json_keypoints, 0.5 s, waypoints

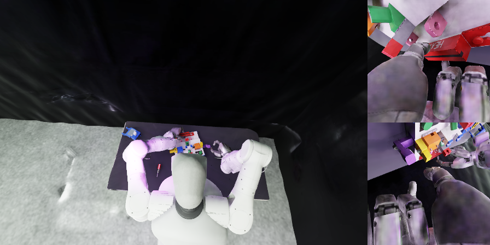R 461 -169 150, 37 60 -71, -86 51 -2, 26, tips -39 -77 198, -35 -109 197, -18 -75 99, 1 -78 91, 19 -87 80. L 588 61 66, 17 -47 -86, 95 32 1, 36, tips -46 73 198, -44 118 199, -17 75 101, 3 76 93, 21 82 84. Camera -86 36 1324, 53 2 -85, 8 -100 2
{"right": {"points": [415.8, -240.3, 235.6, 480.3, -180.3, 150.9, 441.0, -156.8, 150.0], "thumb": [-38.9, -77.5, 198.5], "index": [-35.1, -109.0, 196.6], "middle": [-17.6, -74.7, 98.9], "ring": [1.1, -78.3, 90.5], "little": [19.3, -86.8, 80.1]}, "left": {"points": [566.9, 117.6, 169.1, 614.3, 69.8, 65.9, 561.2, 51.6, 65.2], "thumb": [-45.6, 73.3, 198.2], "index": [-43.5, 118.1, 198.6], "middle": [-16.6, 74.8, 100.8], "ring": [2.8, 75.5, 92.7], "little": [20.6, 82.5, 84.1]}}

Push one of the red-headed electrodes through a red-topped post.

{"right": {"points": [415.7, -240.2, 235.5, 480.7, -180.6, 150.8, 440.4, -156.4, 149.9], "index": [-34.8, -108.3, 196.3]}, "left": {"points": [563.1, 130.5, 190.9, 612.2, 83.2, 87.7, 556.0, 64.0, 86.9], "thumb": [-45.5, 73.6, 198.1], "index": [-43.5, 117.9, 198.5]}}
